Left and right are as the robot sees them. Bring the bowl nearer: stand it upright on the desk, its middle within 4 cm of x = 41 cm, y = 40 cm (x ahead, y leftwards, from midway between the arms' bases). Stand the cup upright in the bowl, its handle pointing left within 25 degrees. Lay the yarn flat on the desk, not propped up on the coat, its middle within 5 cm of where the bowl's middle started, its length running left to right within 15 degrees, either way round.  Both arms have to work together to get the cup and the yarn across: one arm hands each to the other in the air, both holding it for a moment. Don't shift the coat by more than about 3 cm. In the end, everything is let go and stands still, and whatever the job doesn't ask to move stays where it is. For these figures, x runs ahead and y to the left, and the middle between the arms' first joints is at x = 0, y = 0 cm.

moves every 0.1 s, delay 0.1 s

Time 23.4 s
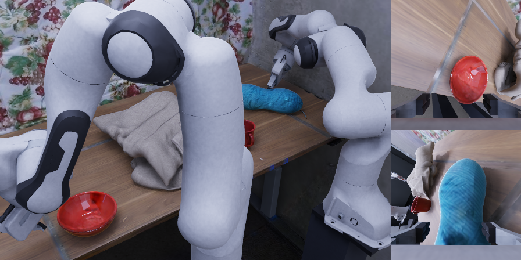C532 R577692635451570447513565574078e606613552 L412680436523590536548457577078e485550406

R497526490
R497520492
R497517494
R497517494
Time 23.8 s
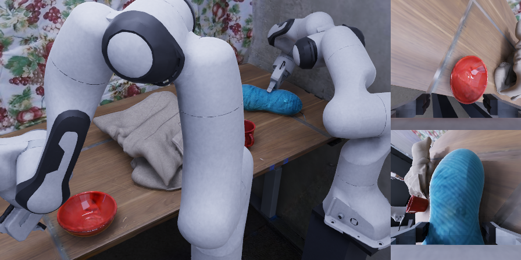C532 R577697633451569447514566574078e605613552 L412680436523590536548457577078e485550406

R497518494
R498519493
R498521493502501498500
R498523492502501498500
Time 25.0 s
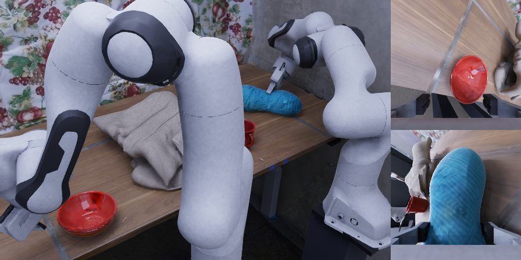C532 R577698632450568447513567573073e605612552 L412680436523590536548457577078e485550406

R499525494503500497460
R499525494503500497460
R499525494503500497490
R499525494503500497490
R499525494503500497490
R499525494503500497490
R499525494503500497490
R499525494503500497490
R499525494503500497490
R499526494503500497490
R498513495502501497490 L502491505501501498500
R498500496502502498490 L504482510502502497500
R496480494500504499490 L507467518505503495500
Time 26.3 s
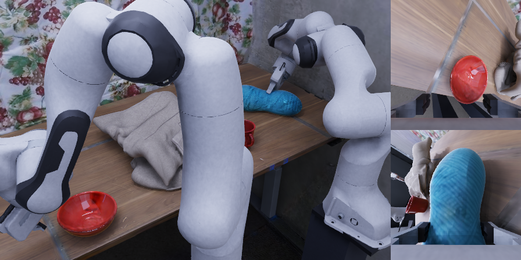C532 R577698632450568447513566574073e605611552 L412679437523590536548457576078e486550406

R493460493499506499490 L509455525507503494500
R488440488497508501490 L512447530508504493500
R483425482495511502490 L515444533508504492500
R478420472493512502490 L519446536508504492500
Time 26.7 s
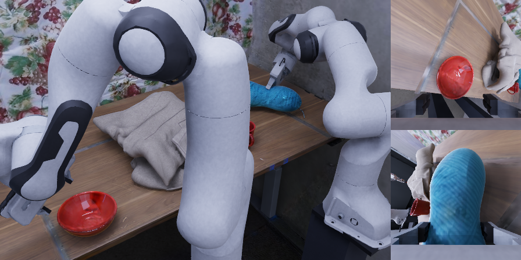C532 R575690632447568449515567573073e605606550 L415669443530586540549450571078e491549405

R474422462491513503490 L521449539509504492500
R473434457491512503490 L521456537508503492500
R473445454491511503490 L520462536508503493500
R475455454492511502490 L518467534508502493500
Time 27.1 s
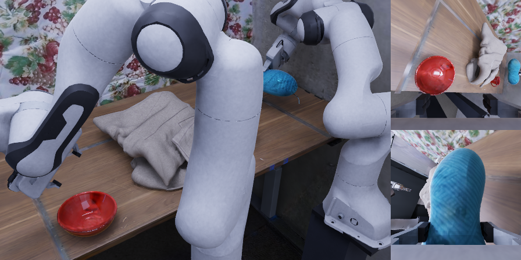C532 R568670627440562450518571568072e604590544 L422656453539581544548442565078e498547404

R475461454492511502490 L518470533508502493500
R474465455493511501490 L519471533508502493500
R473467455494511501490 L519472534508502493500
R481476465496509500490 L513478526506500495500
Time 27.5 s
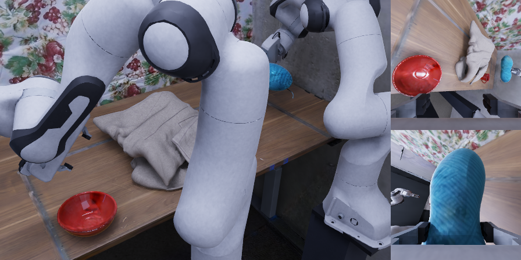C532 R560659617434556450519577561072e603578537 L427649461545576547547435560078e501546403

R480478463496510499490 L514479526506500495500
R479478462496510500490 L516479528507501495500
R475476458495511500490 L520476532508501494500
R481481465496509499490 L515480526506501495500
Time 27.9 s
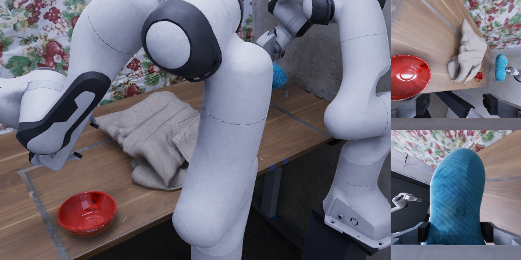C532 R554653609430552451521580556072e602570530 L432645468549572549546431556078e503546403

R479481463496510499490 L516480527506501495500
R478481461496510500490 L518480528507501495500
R474480457495511500490 L521479532508501494500
R481485464497509499490 L516482526506501495500
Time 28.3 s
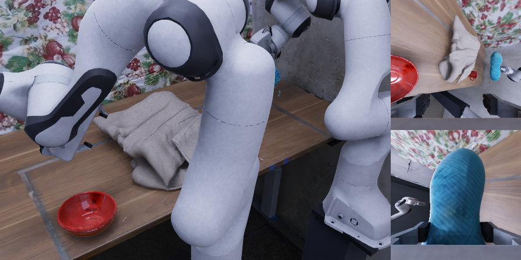C532 R547648601426549453522583552072e602564523 L438641475553568551544426551078e504546404

R480485462496509499490 L518483526506501495500
R479485460496510500490 L519483528506501494500
R476484456495511500490 L523482532507502494500
R482488463496509499490 L517484526506501495500
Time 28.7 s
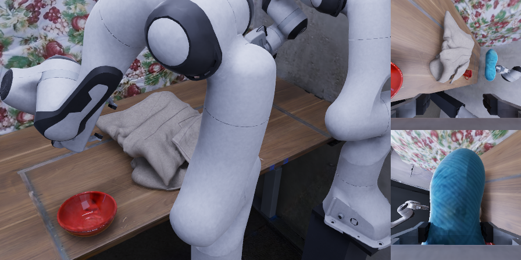C532 R539644593423545455522585547072e602559516 L443638481557563552542423547078e505546404

R481488461496509499490 L518485527506501495500
R480488459496510499490 L520484528507501494500
R476487456495511500490 L523484532507502493500
R483490463496509499490 L518486526506501495500
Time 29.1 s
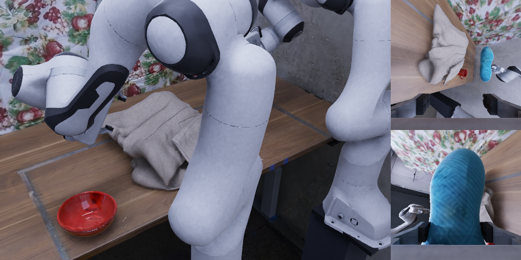C532 R532642584419541458523587543072e602555509 L449636488561558554540419543078e505546405

R483490461496508499490 L519487527506501495500
R482491460496509499490 L519488528507501494500
R478490456495510499490 L523488532507502493500
R484493463496509498490 L518490526506501494500
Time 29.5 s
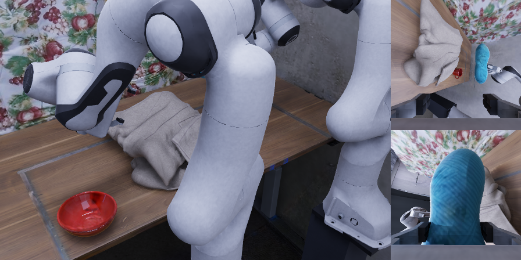C532 R525639576416538461523590538072e602552503 L455634495564554555538416538078e506546406

R483493461496508498490 L519492527506502494500
R482492460496509499490 L519492529507502493500
R479492456495510500490 L522492533508502493500
R486494464496508499490 L516493527507502494500
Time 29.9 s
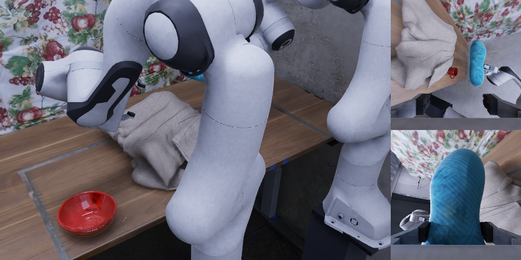C532 R517637567413534464522591534072e603550497 L462633501568549555535413534078e506546407

R485495461496508498490 L517494528507502494500
R485495461496509498490 L517494530508502494500
R480495457495510499490 L521493534509502494500
R487496464496508498490 L516494529508502495500
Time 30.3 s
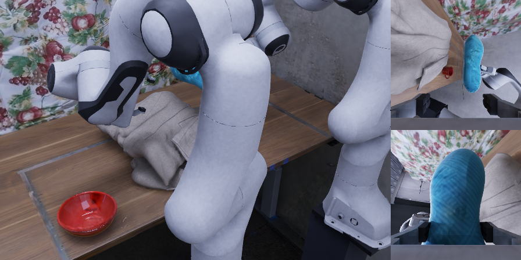C532 R509636557410531469522593528071e603548491 L469632509572543555530410530078e505546409

R487496463496508498490 L516495529508503496500
R489496466496508498490 L514496528509502496500
R490496467496508499490 L513496529509502496500
R491497469496507498490 L512497527509502496500
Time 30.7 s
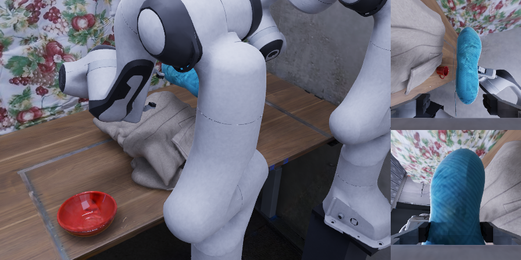C532 R503635549408528472522595524071e603547486 L475631514574539555528408527078e504546411

R497498475497506498490 L508497523507501497500
R499499479498505497490 L505496520507501497500
R501499482498505497490 L504496519507500498500
R501499483498505498490 L503496518507500498500
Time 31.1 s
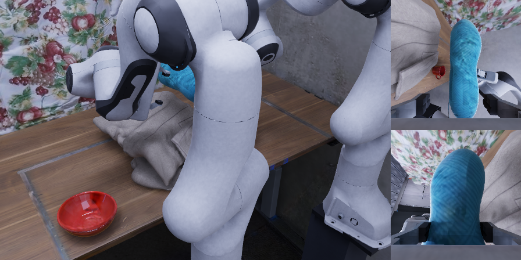C532 R499635543407527474521595521071e603547484 L478632518576535554526407524078e503547413

R501499483498505498490 L504496517507500498500
R502499484498504497490 L503496517506500498500
R502499484499504497490 L503496516506500498500
R502499485499504497490 L502496516506500498500
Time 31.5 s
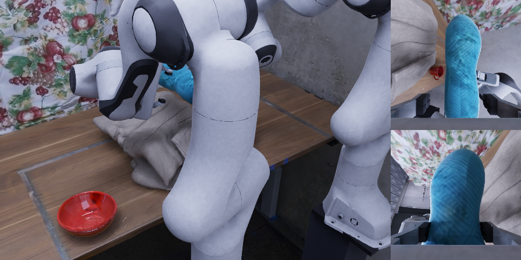C532 R497635541406525475521596519071e603547483 L480632520577533554525406523078e502547414

R503499486499504497490 L502496516506500499500
R505499488499503497490 L500496514506500499500
R507500490500503497490 L499496513506500499500
R508500492500503497490 L498496511506499499500
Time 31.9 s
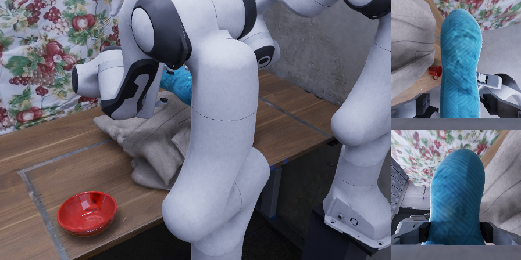C532 R495634539406525476521596518071e603546482 L482632521578532554524405522078e502547414

R509500492500503497490 L497496511506499499500
R509500492500503497490 L497496510505499499500
R509499492500503497490 L497496510505499499500
R508499492500503497490 L497496510505499499500
R508499492500502497490 L497495510505499499500
R508500491500502497490 L497495510505499499500
R508500491500502497490 L497495510505499499500
R508500491500502497490 L497495510505499499500
R508500492500502497490 L497495510505499499500
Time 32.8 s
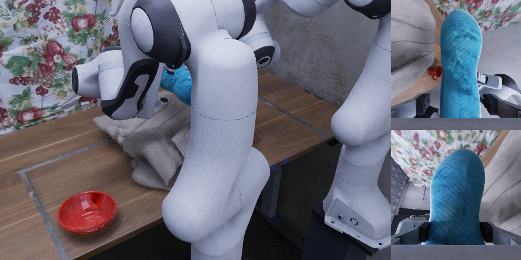C532 R495634539406525477521596518071e603546482 L481632522578532554524405521078e502547415

R508500492500502497490 L498497509504500500500
R508499492500502498490 L498499506503500500500
R506499494500502498490 L499500503
R506499494
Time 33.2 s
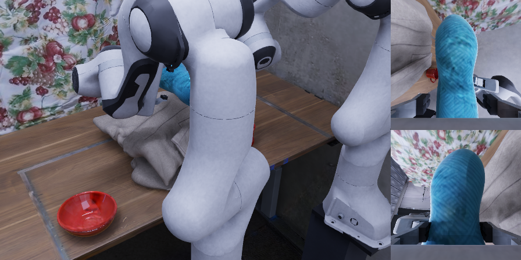C532 R496635538406526477522596518071e604546481 L481631524578530555524405518078e501548416

R505499495
R505500495
R505500495
R505500495
R505500495
R505499495
R504499495
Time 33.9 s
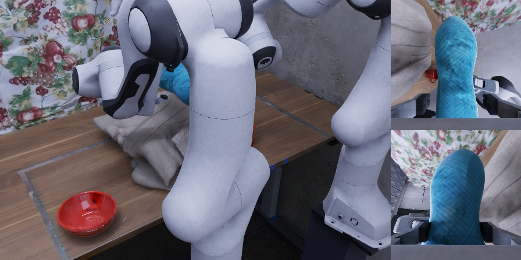C532 R496635538406526477522596518070e604546480 L481631524578529556524404517078e501548416

R503498496
R502499498
R502499499
hold
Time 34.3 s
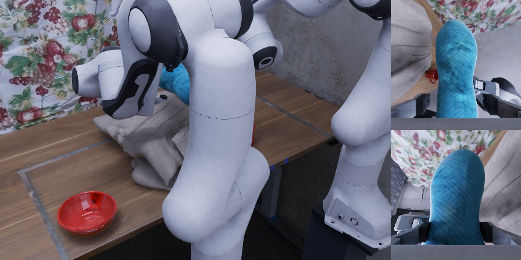C532 R497634537406527478523596519070e605546479 L481631524578529556524404517078e501548416

hold
L505503503
L509506506
L515511511
L520515514
L522516516
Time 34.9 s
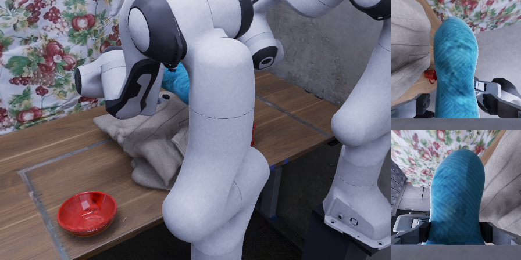C532 R497634537406527478523596518070e605546479 L483632526578529556523404517078e500548417

L522515515
L518512512
L514509510
R498499499 L514509509
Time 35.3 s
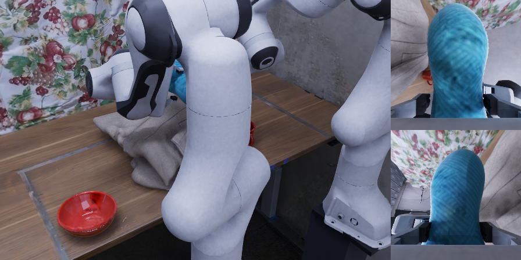C532 R498635537406528479525595518070e605546478 L488635530578528556523404517078e500549419

R497498499 L513509508
R497497499 L514509508
R497497499 L513508507
R497497499 L514509508
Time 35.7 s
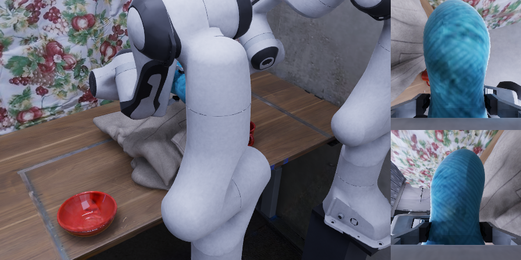C532 R498635537406528480525595518070e605546478 L490635531577528557523404517078e500549420

R496497498 L516509508
R496496498 L517509509
R496496497 L516509508
R495496497 L515509507
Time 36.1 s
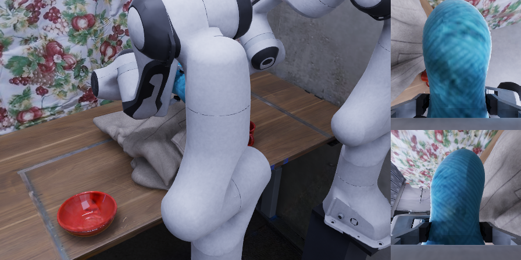C532 R498635538406529480525595517070e605546478 L491636532577528557523404517078e500549420

R495496496 L514508506
R495496496 L514508506
R494496496 L514508506499502501460
R494496496 L513507506499502501460
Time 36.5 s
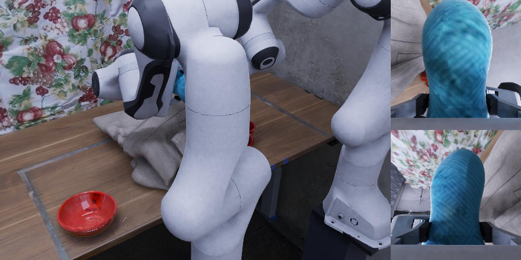C532 R499635538406529480525595517070e605546478 L491636532577528557523404517076e500549420

R494496496 L513507505499502501460
R494495496 L513507505499502501460
R494495496 L513507505499502501460
R494496496 L513507505
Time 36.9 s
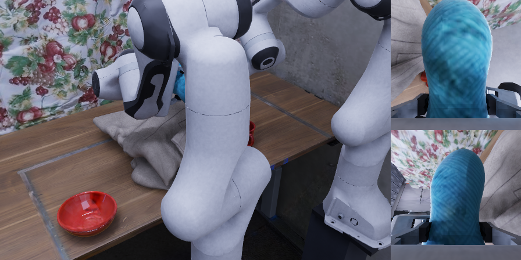C532 R499635538406529480525595517069e605546478 L491636532577528557523404517074e500549420

R494495496 L513507505
R494495496 L513507505
R494495496 L513507505
R494495496 L513507505
R494495496 L513507505
R494496496 L513507505
R494495496 L513507505
R494495496500498502514 L513507505
R494495496500498502510 L513507505
R494495496500498502510 L513507505
R494496496500498501505 L513507505
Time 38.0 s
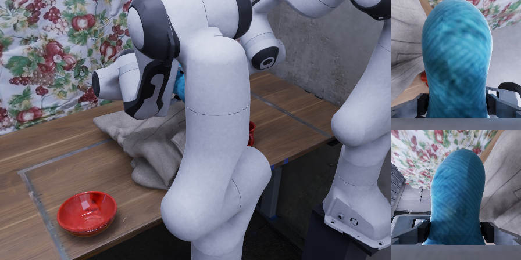C532 R499635538406529480525595517075e605546478 L491636533577528557523404517074e500549420

R494497496 L512505504
R494497496 L512505504
R494497496 L512505504
R496497496 L511505504
R497496496 L509505503499501501490
R503494498 L499504499497498501490
R510493500 L488503495496494501490
R519491503500497499500 L474502490495490501490
R527490506500497498500 L462501485493486502490
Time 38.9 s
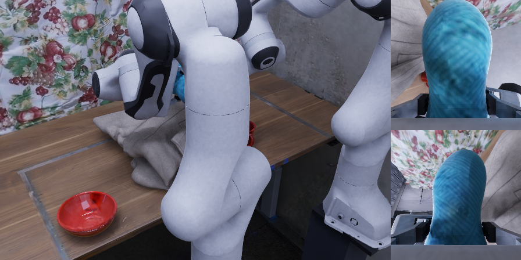C532 R499635538406528480525595518078e606546478 L490637533576529558523404517074e500549420

R532491509500497497500 L458499480493485501490
R536497512501497494500 L457495478493485501490
R537503514501496491500 L457491477493484500490
R536506515501496489500 L457489477492484500490
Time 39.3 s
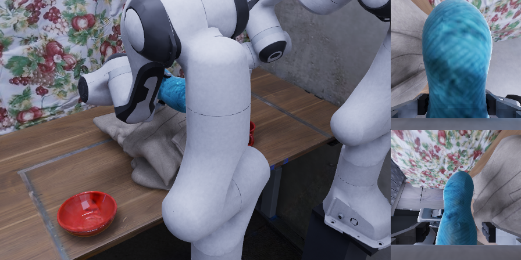C532 R505630541407531479527594519078e609545475 L477639529567533567522406525074e499549419

R529507511501496491500 L470490481494488500490
R527509512501496491500 L470490481494488500490
R528510514501495489500 L468492480493487500490
R530511517501495488500 L462493479492485500490
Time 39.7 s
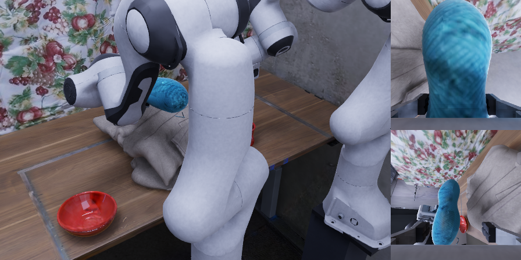C532 R511630544411539477534591522078e611545473 L465638525558536573519407531074e499548416

R525509516501496490500 L471493482494488500490
R525509518501496490500 L469493482494488500490
R526511518501495489500 L467494482494488500490
R528512520501495487500 L461494481493486500490
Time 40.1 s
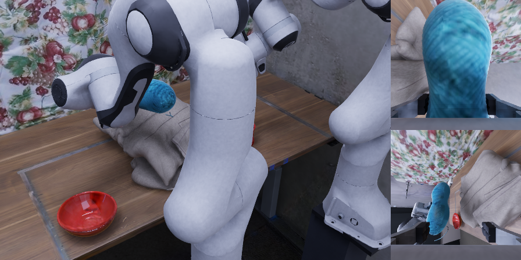C532 R517631548416548475542587526078e612545473 L454638522548540578516409537074e499548414

R524511517501496489500 L469493484494489499490
R524513518501496489500 L467494485494488499490
R525516518501495488500 L463495486494488499490
R528518520501494487500 L457495487493486500490
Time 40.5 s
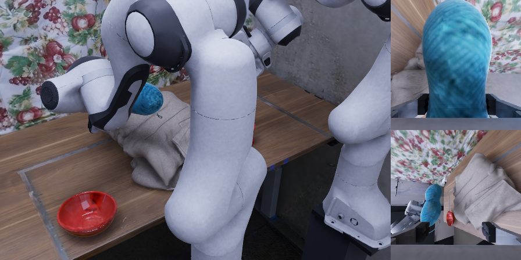C532 R522632551421556474549582530078e612545473 L443638517538544582512410543074e499548413

R523517518500495489500 L465495490494489500490
R523519519500496489500 L463498491494489499490
R523522520500495488500 L460501492494488499490
R526525521500495486500 L454505492493487499490
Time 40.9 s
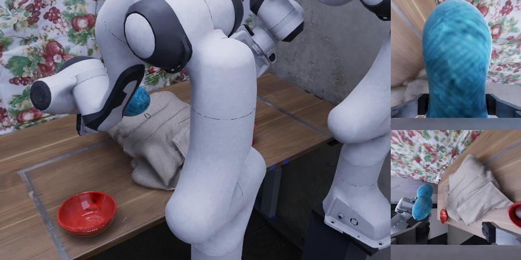C532 R528634555428564474555576534078e612545474 L432638513527547584507412547074e498548413

R522522519499496489500 L463504494495490499490
R522523519500496488500 L462506495495489499490
R523526519500495487500 L459509496494488499490
R525529520501495486500 L454512496494486499490
